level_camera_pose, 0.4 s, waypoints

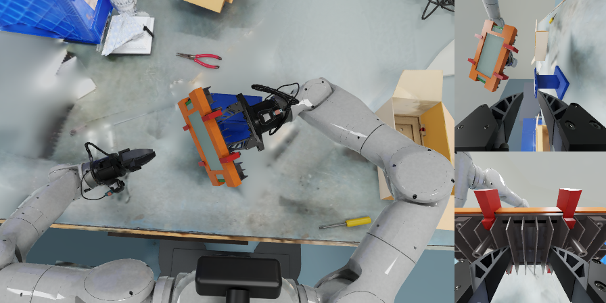R -20 713 273, -91 4 -40, -39 -37 84, 54. L -228 866 275, 94 -3 35, 4 100 -1, 36. Camera 1038, 0 95 31, 100 0 0
R495678318409504460461463584054 L443717319594497535504600499036

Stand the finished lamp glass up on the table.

R495675314412460475476492597014 L458699313592477531527596493035
